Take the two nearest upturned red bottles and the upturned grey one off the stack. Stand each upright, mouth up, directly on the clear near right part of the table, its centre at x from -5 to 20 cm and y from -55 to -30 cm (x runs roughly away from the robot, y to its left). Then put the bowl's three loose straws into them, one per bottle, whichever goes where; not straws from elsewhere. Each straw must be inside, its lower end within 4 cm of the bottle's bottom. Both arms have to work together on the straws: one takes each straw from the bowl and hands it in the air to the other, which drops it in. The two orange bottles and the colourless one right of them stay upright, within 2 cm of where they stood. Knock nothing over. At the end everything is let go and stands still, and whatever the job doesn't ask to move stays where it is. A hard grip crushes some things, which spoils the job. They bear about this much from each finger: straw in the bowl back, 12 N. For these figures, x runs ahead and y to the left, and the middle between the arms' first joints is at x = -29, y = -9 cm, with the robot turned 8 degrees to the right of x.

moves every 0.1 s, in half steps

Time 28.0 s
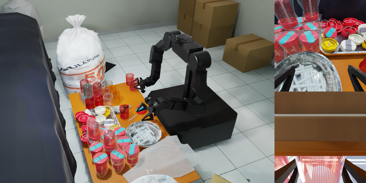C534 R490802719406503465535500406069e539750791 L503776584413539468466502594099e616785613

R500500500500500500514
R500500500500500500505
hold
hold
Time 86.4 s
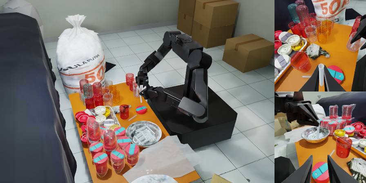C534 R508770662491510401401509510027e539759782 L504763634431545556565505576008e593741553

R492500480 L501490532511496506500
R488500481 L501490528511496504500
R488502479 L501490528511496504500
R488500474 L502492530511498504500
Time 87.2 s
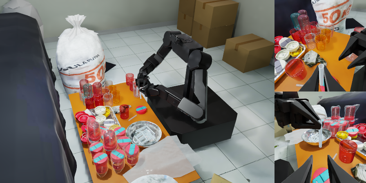C534 R508770655492509401401509509027e537763776 L504760640425535556561502580008e593748557

R488500485 L503494522509500503500
R488500492 L502498513
R489500496 L499498508e505520515
R489500496 L499498508e505520515
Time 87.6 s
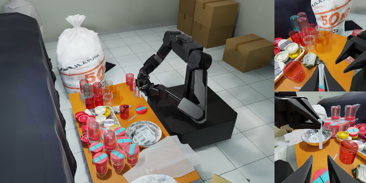C534 R508770654492509401401509509027e537764774 L504759641425534557561502580008e593749558

R489498496 L499500508
R489498496 L499502508
R490498499 L498500506
R496500501
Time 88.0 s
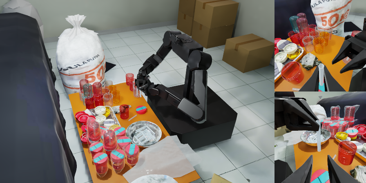C534 R507770654492509401401508509027e536764774 L504759643425532557561500580008e593751559

hold
hold
hold
R497500471499500502500
R498500440
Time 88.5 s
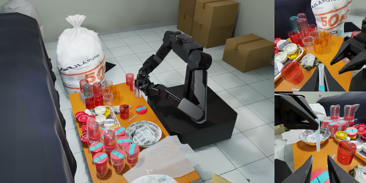C534 R506771651491510401401507509027e535765772 L504759643425532557560500580008e594751559

R502492429496498501500
R505494444
R497504461
R496506475
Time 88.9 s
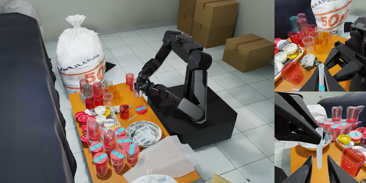C534 R506770641492509401401506508027e533769763 L504759643425532557560500580008e594751559

R500500481
R501500492
R499502496
R501498496500500500481
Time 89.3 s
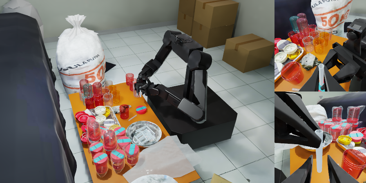C534 R506771640492509401401506508023e532770761 L504759643425532557560500580008e594751559

R501498496500500500481
R503496497498500499491
R501496498
R501496498
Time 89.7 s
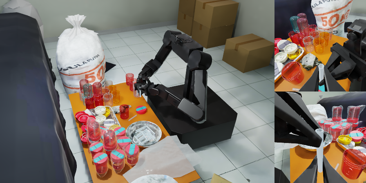C534 R506771639492509401401506508009e532770761 L504759643424532557560500580008e594751559

hold
L502502501500500500517
L502502501501500498517
L502502501501500498510
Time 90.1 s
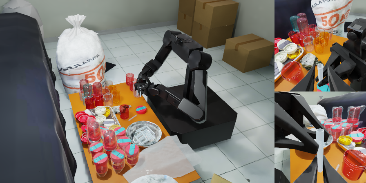C534 R506770639492509401401507508009e532770761 L504759643424533557560500580023e594751559

hold
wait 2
R501502532 L511498493
R501504562 L521496484
R500506577 L529496478
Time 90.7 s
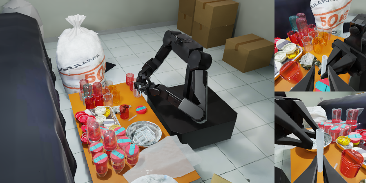C534 R505770645492508401400505508009e533768765 L506759642425532558561499580024e595751559

R497514580505508498500 L530496468
R495506575505512498500 L530494468
R496504571503512497500 L528492474
R491504573503514497500e541474557 L529492472
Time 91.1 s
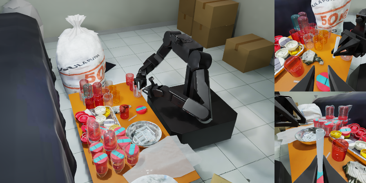C534 R503771659484511402401505516009e538762778 L511759638425532557560499580024e602746555

R490504575505516498500 L531492473
R492506571505514498500 L529492472
R492504571505512498500 L529494472
R486504574503516497500 L529492472
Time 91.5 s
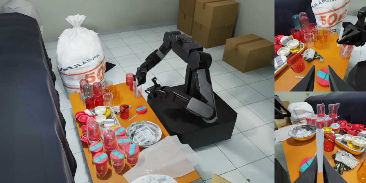C534 R499771672473513404404505527009e544756787 L516758634425532557560499580024e607742552

R492506571505514498500 L529494472
R493508572506514496500 L519494483
R489504573503514497500 L510494491
R492506571505514498500 L504494495
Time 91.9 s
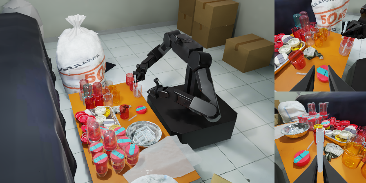C534 R495772686463515408408504538009e549748796 L519758632425533557560499580024e611739551

R490508571506514496500 L503496492e508500501
R491506573505514498500 L503496492
R490506571507514498500e528458533 L502498494
R490508569506514496500e528458529
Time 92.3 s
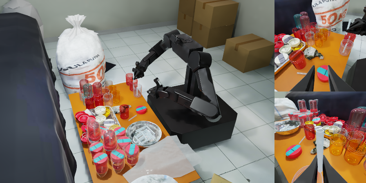C534 R492773700453518413412504548009e554740803 L519757632425532557560500580024e611739551

R488506570503514497500
R487510572507512498500
R486512576508516496500
R483514579508518494500
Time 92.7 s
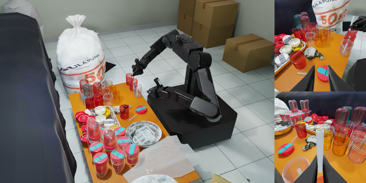C534 R489772713445519419418503557009e558732808 L519757631424532557560500580024e612739551

R486516574508514496500
R484512575507514498500
R481514576506516496500
R485516571508514494500e519468513
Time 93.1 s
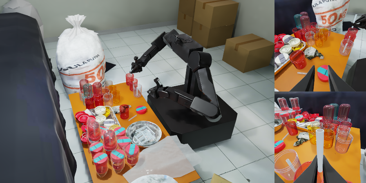C534 R485773726437522425423502564009e560724811 L519757631424532557560500580024e612739551

R490512547506510496500e516484508
R492508540503510497500
R495510538503508497500
R496512541503508497500
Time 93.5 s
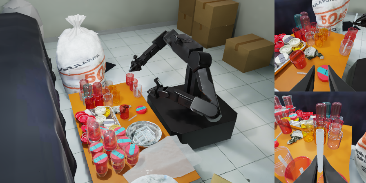C534 R483774733433523429427501569009e563722812 L519757631424532557560500580024e612739551

R495512537503508497500
R496508530503506497500
R498508525503504497500
R496508524503504497500
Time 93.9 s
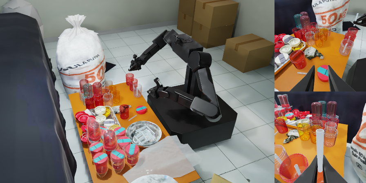C534 R482774737431523432430500571009e564720813 L519757631424532557560500580024e612739551

R496508524503504497500
R498508525503504497500
R499506521
R501506515
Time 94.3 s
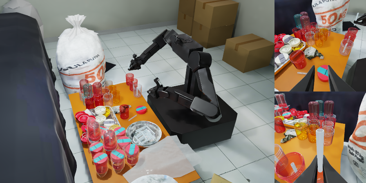C534 R482774740430524433431500572009e564719813 L519757631425532557560500580024e612739551

R501506509
R502506507
R502506507
R502506507
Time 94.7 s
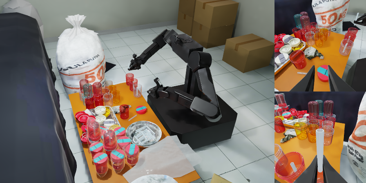C534 R482774740430525433431500573009e564719813 L519757631425532557560500580024e612739551

R502506507
R501504503
hold
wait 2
R500514500
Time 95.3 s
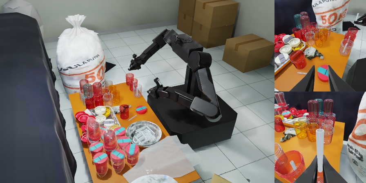C534 R482775741430525434431500573009e564718813 L519757631425532557560500580024e612739551

R500528500
R498532499
R492520497
R495512496
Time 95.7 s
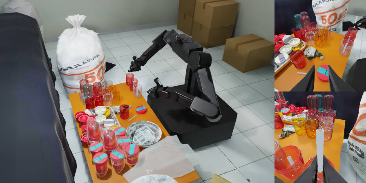C534 R482780742430527434431500573009e563720812 L519757631425532557560500580024e612739551

R498508495
R496502492499500502520
R494498492499500504520
R494496492499500504512
